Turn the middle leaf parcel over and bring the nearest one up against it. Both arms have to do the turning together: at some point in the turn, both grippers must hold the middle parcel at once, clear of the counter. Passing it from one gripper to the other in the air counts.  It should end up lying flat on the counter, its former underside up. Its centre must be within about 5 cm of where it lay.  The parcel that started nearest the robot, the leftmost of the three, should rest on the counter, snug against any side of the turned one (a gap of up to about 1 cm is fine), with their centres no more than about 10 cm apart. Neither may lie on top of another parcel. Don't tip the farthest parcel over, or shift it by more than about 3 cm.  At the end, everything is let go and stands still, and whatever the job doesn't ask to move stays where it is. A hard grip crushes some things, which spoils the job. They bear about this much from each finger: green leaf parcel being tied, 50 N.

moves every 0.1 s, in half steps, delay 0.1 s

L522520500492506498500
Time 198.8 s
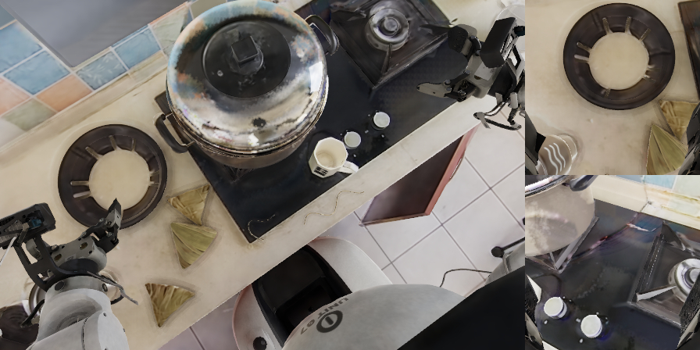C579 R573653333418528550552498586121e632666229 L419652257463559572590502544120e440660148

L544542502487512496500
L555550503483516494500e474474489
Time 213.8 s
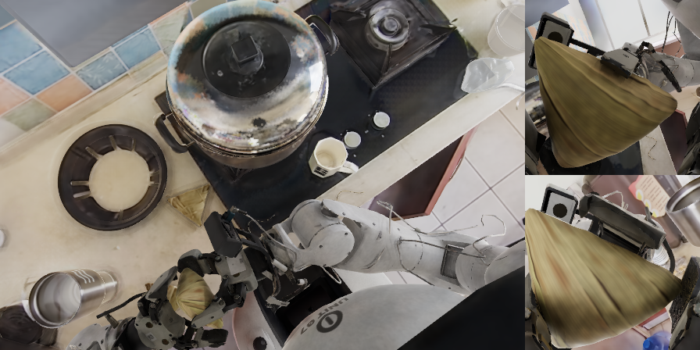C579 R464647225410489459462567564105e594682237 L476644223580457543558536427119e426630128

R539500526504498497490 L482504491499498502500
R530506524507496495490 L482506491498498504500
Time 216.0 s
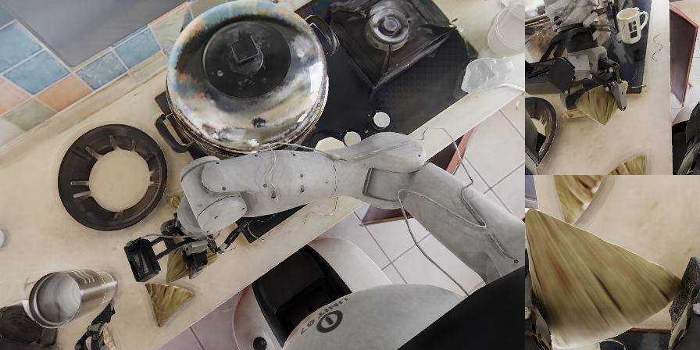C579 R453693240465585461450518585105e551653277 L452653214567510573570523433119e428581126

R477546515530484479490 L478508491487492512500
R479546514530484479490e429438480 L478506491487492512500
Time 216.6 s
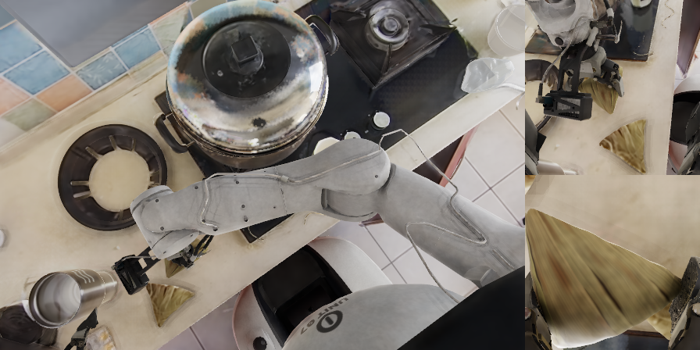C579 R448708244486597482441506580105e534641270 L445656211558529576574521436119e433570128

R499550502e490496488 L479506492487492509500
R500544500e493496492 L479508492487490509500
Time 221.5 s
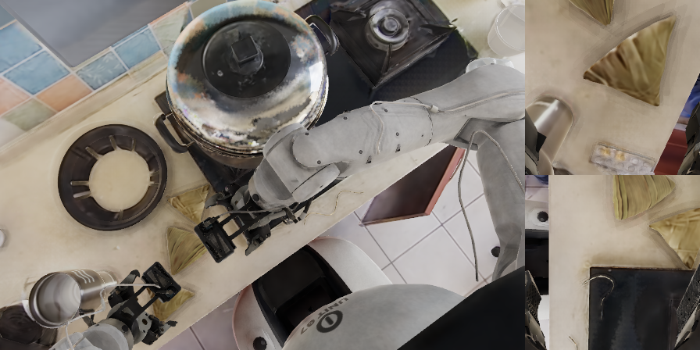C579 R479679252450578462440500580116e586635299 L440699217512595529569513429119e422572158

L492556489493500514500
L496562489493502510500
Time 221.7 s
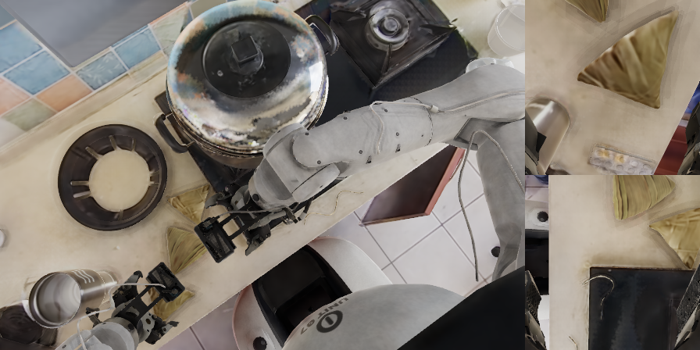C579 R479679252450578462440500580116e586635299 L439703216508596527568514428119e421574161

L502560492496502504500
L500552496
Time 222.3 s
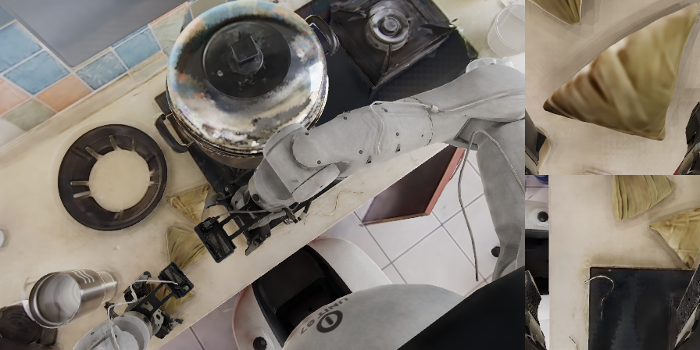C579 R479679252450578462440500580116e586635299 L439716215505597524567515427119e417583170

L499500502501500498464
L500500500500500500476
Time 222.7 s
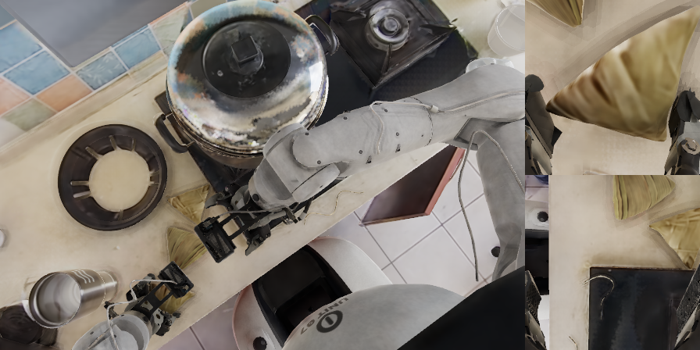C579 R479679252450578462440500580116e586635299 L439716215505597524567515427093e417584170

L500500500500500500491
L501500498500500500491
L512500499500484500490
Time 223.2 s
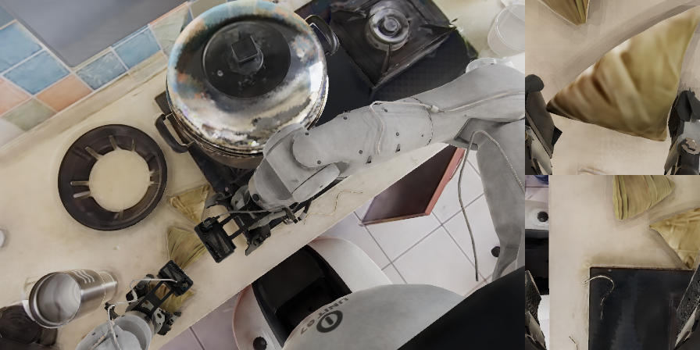C579 R479679252450578462440500580116e586635299 L439716215502597524573515434093e417585169

L537500503501464498490
L535500502499464497490
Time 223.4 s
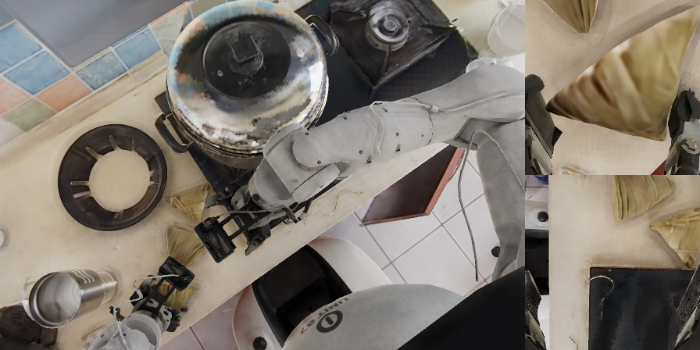C579 R479679252450578462440500580116e586635299 L442716216498597525582516445093e416587168

L535500502499464497490
L535502502501464498490
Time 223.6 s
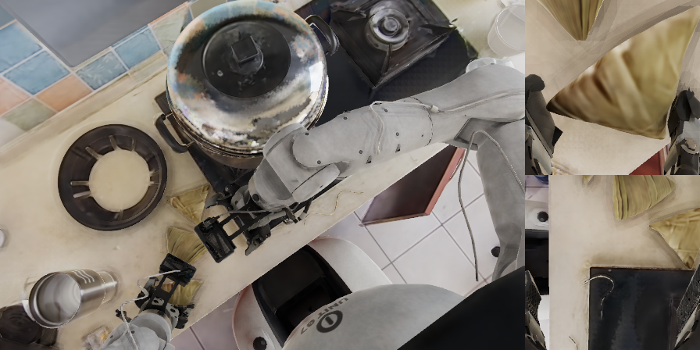C579 R479679252450578462440500580116e586635299 L444716216495597524589516457092e415590169

L538502501501464498490
L534502499499466497490
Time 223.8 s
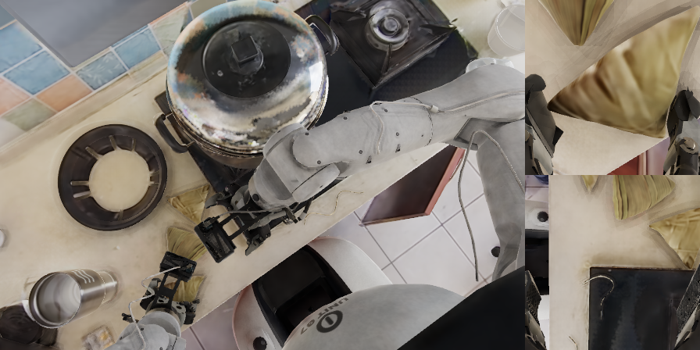C579 R479679252450578462440500580116e586635299 L447716217491597524594516470091e415593169

L530502499500472496490
L524502501499478497490
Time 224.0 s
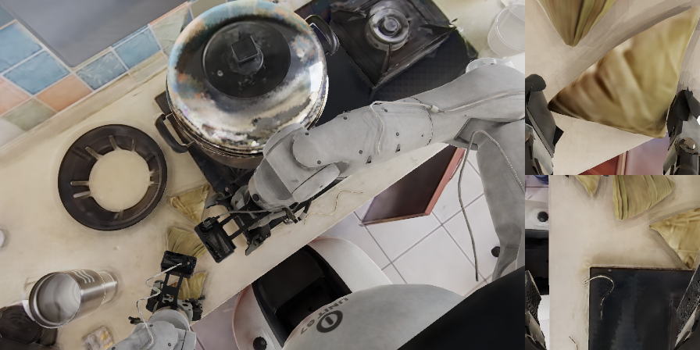C579 R479679252450578462440500580116e586635299 L450716217489597522597516482091e414596170

L516502499499488497490
L516502499501492498504
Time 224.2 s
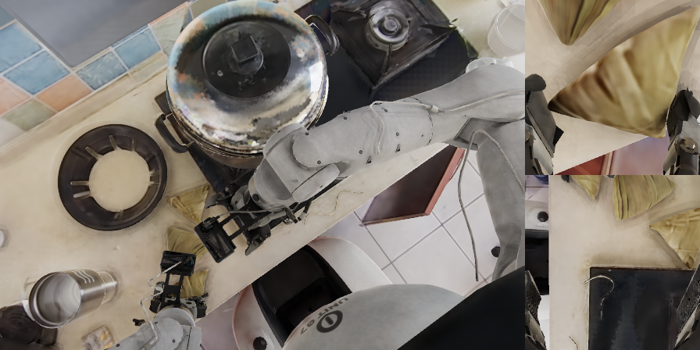C579 R479679252450578462440500580116e586635299 L451716217487597522598515489091e414599170

L514502498500486500500
L519502498499484497490e502508523
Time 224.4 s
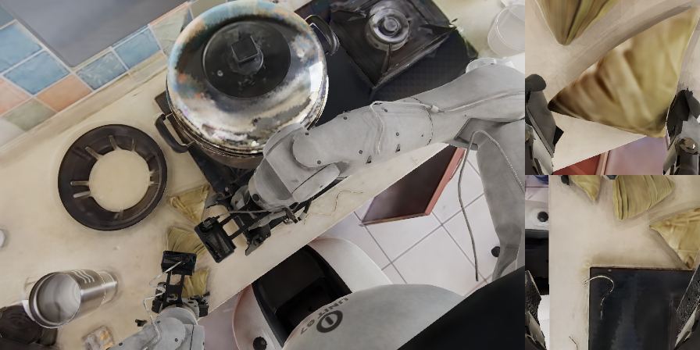C579 R479679252450578462440500580116e586635299 L452716217486597521599516494091e414600171

L521502499499484497490e503506526
L514502498500488500504
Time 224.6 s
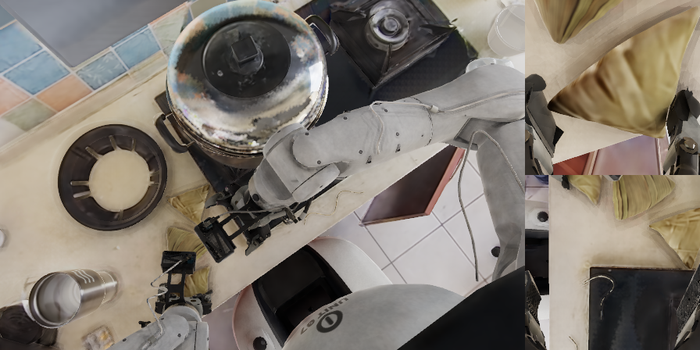C579 R479679252450578462440500580116e586635299 L454716217485597520599515500091e414601173

L510502498
L506502496498500499490e503498508
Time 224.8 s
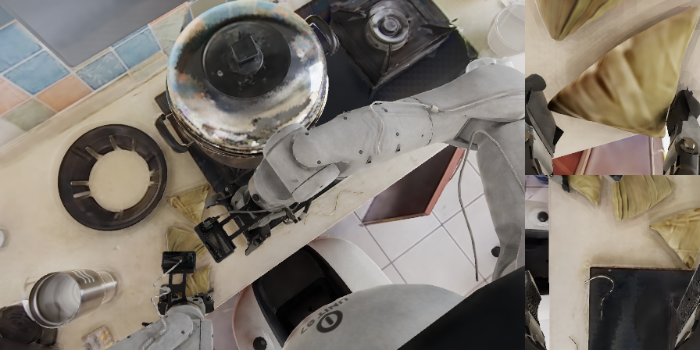C579 R479679252450578462440500580116e586635299 L454716217484597520599515504090e414601174

L504502497e503496508
L502502496498502499504
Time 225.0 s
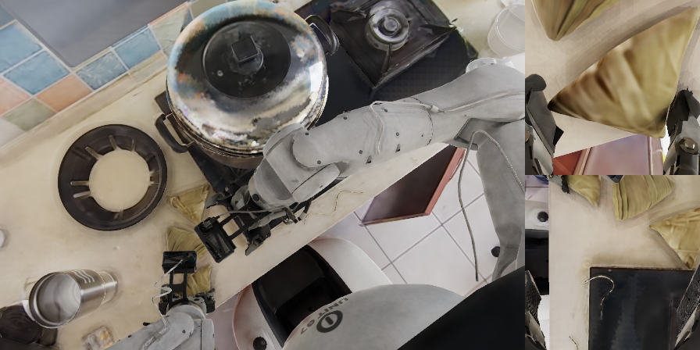C579 R479679252450578462440500580116e586635299 L455716217484597520599515504090e415601174

hold
L502502496500500500490
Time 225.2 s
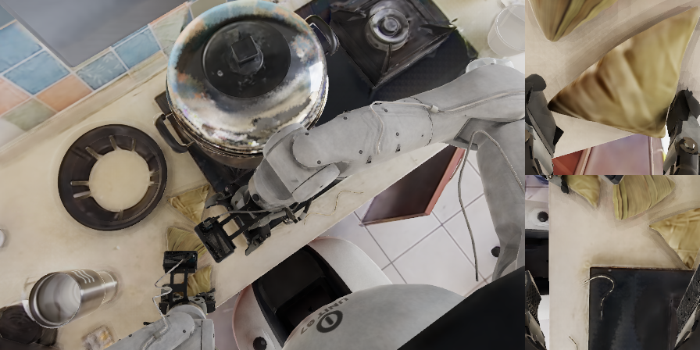C579 R479679252450578462440500580116e586635299 L455716217485597520599515503090e415601175

hold
L499502497498500499504
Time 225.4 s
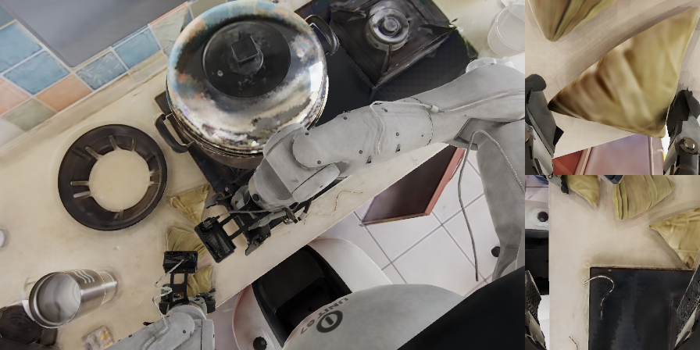C579 R479679252450578462440500580116e586635299 L455716217485597520599515503090e415601175

hold
L499502497500500500490
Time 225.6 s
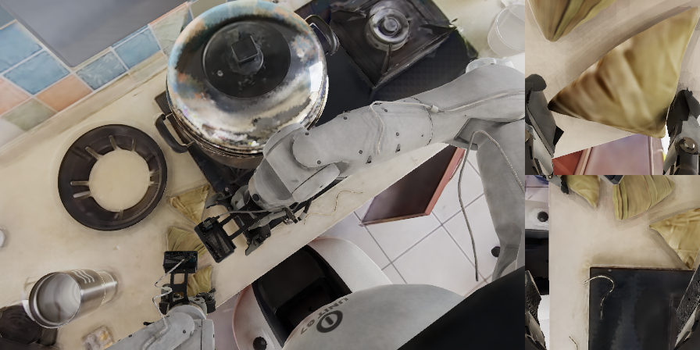C579 R479679252450578462440500580116e586635299 L455716217485597520599515503090e415601175

L499502497
L500502496500500500504
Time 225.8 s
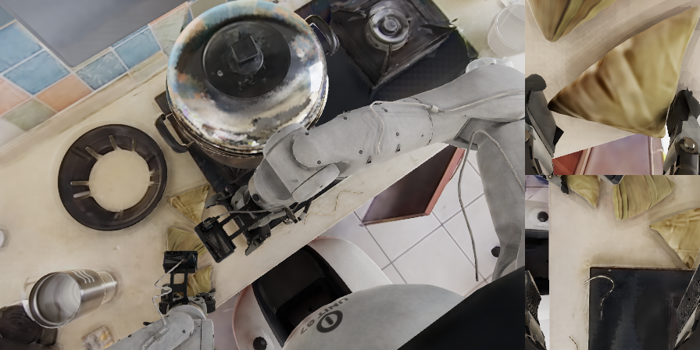C579 R479679252450578462440500580116e586635299 L455716217485597520599515503090e415601175

L500502496
L499500497
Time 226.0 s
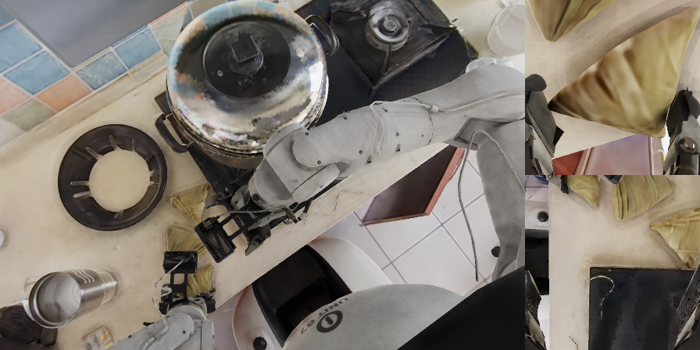C579 R479679252450578462440500580116e586635299 L455716217485597520599515503090e415601174

L499502497498498499490
L494502504
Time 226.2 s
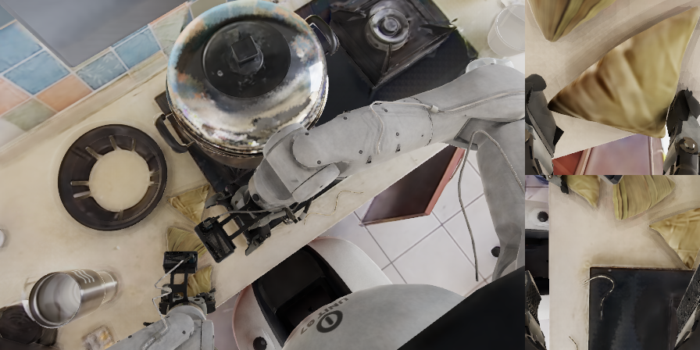C579 R479679252450578462440500580116e586635299 L455716217485597520599515503090e415601174

L489502513498500499504
L484500519
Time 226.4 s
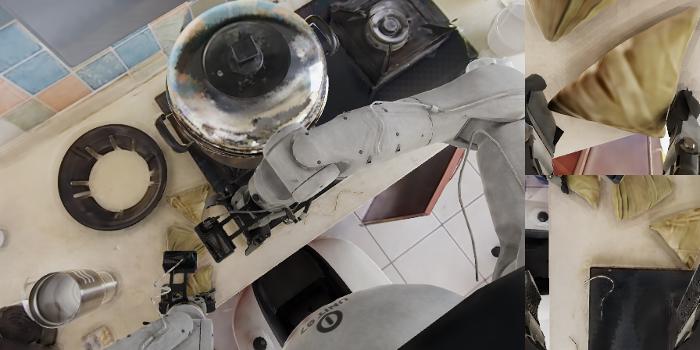C579 R479679252450578462440500580116e586635299 L455716218486597519599514503090e415601174

L479500523e507480526
L480500517e506484523
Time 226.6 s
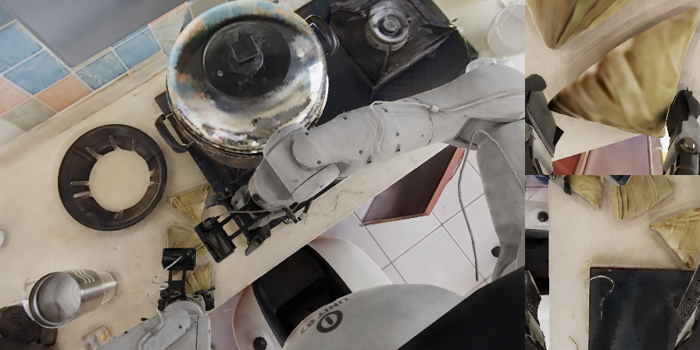C579 R479679252450578462440500580116e586635299 L455716219487597519599513503090e415600175

L484500510
L491500504501498503517
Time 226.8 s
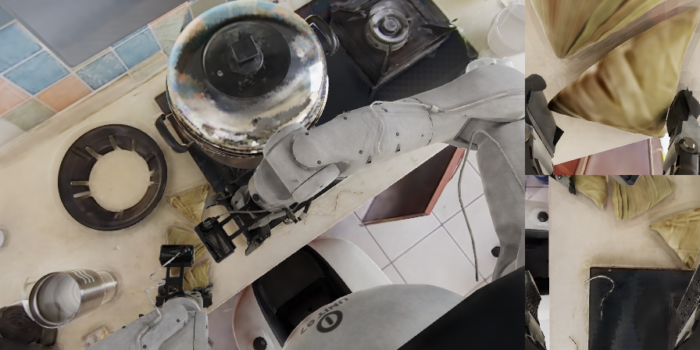C579 R479679252450578462440500580116e586635299 L454716220487597519599513503090e415598177

L494500504501498503517
L496500503501500503511
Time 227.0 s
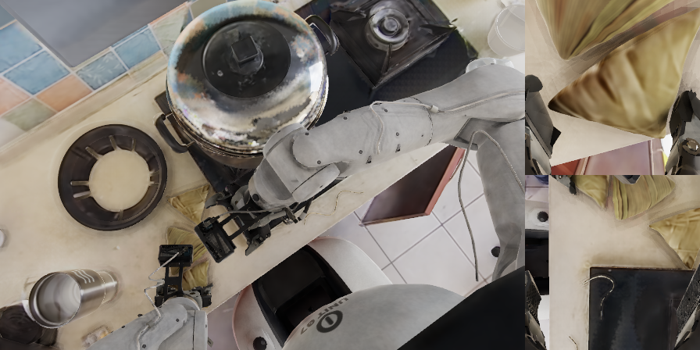C579 R479679252450578462440500580116e586635299 L453716220486597519599514504100e415598177

hold
hold
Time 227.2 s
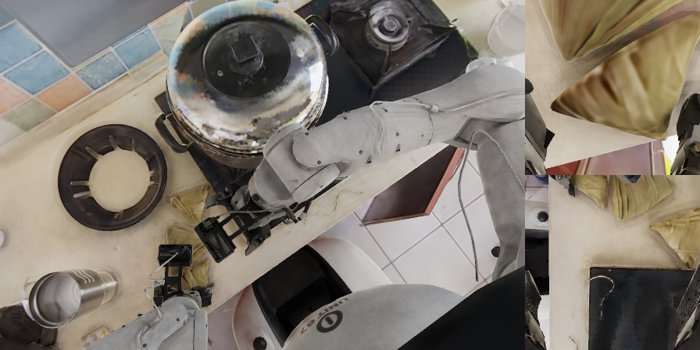C579 R479679252450578462440500580116e586635299 L452716220485597519599514504106e415598178

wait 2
L501474503
L501448503
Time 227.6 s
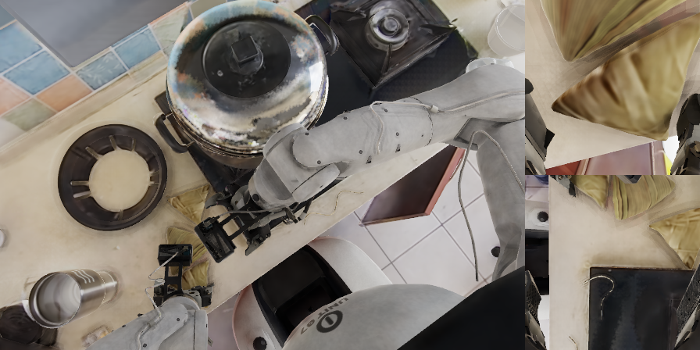C579 R479679252450578462440500580116e586635299 L452716220485597519599515504106e415598177

L498430508500500496500
L500424513499500493500
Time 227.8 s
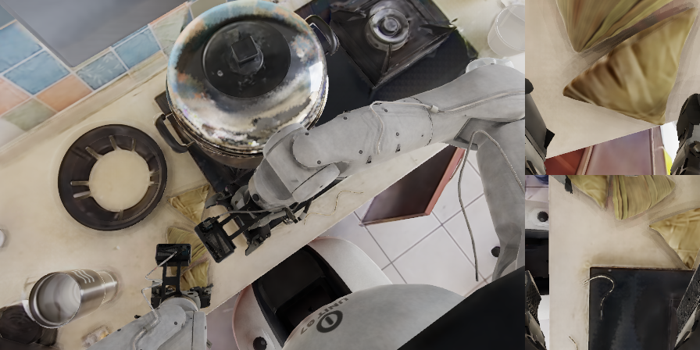C579 R479679252450578462440500580116e586635299 L453708221487597518599513503106e416592174

L497416523500498491514
L498412530502500487514
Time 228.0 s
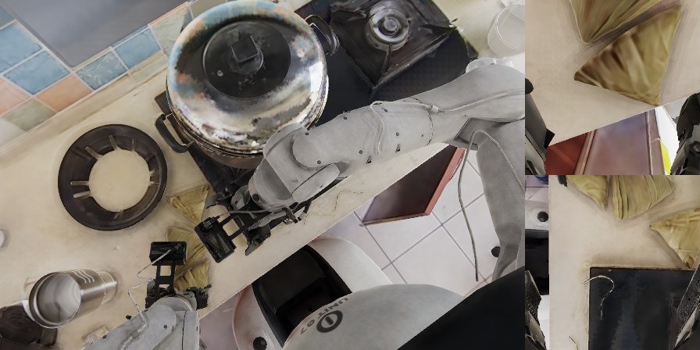C579 R479679252450578462440500580116e586635299 L453702221489598517599511504108e416588170

L495406538503500486509
L495404538501498485500
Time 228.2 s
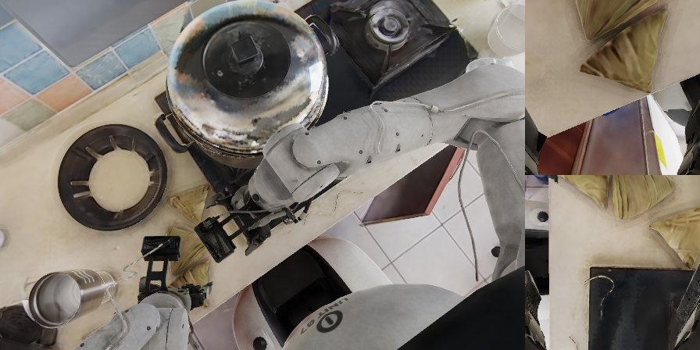C579 R479679252450578462440500580116e586635299 L453694224495599516600505503119e417583165

L493442528504498493500
L492480516
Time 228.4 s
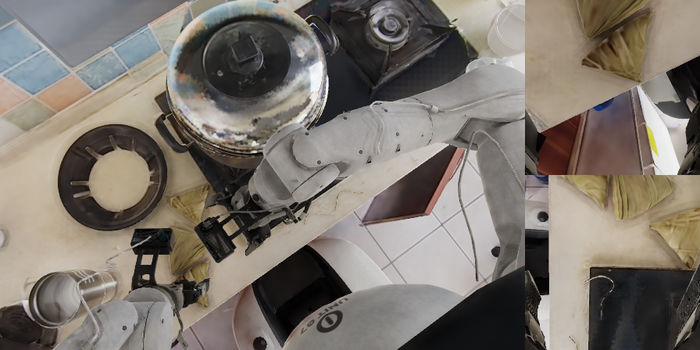C579 R479679252450578462440500580116e586635299 L453684228499599517600500504119e418580160

hold
hold
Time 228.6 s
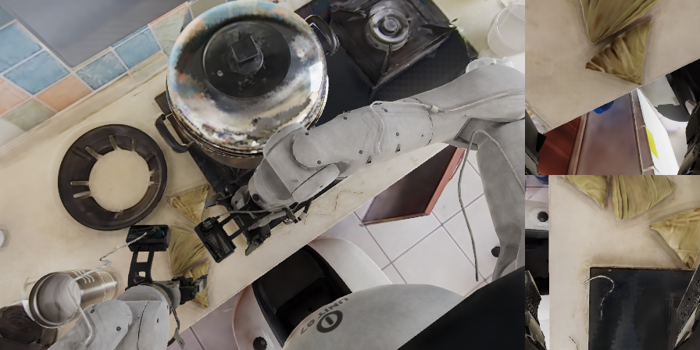C579 R479679252450578462440500580116e586635299 L453684228499598517600500504119e418580160

hold
hold
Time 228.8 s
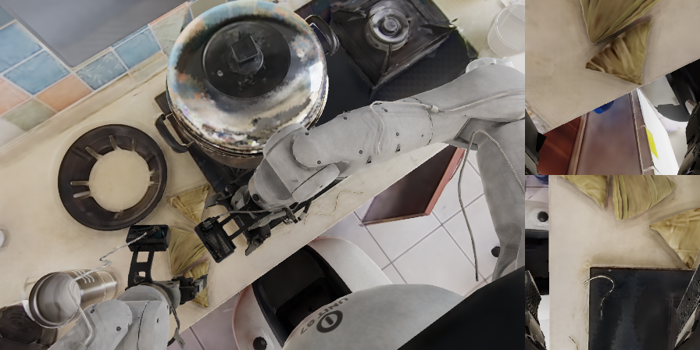C579 R479679252450578462440500580116e586635299 L453684228499598517600500504119e418580160

hold
hold
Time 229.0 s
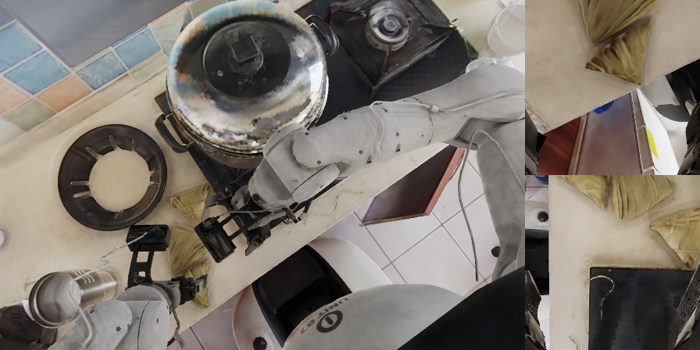C579 R479679252450578462440500580116e586635299 L453684228499598517600500504119e418580160

hold
hold
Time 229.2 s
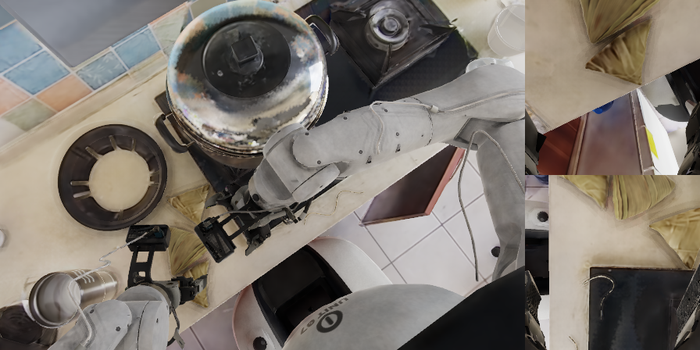C579 R479679252450578462440500580116e586635299 L453684228499598517600500504119e418580160

hold
hold
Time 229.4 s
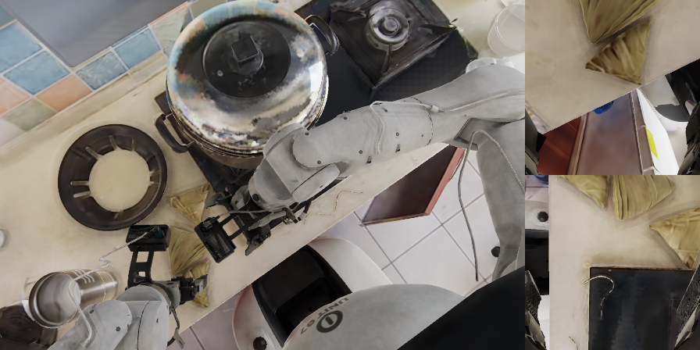C579 R479679252450578462440500580116e586635299 L453684228499598517600500504119e418580160

hold
hold
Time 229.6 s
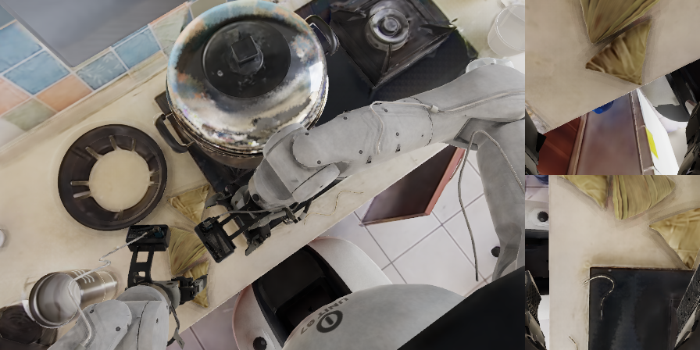C579 R479679252450578462440500580116e586635299 L452684228499598517600500504119e418580160

done
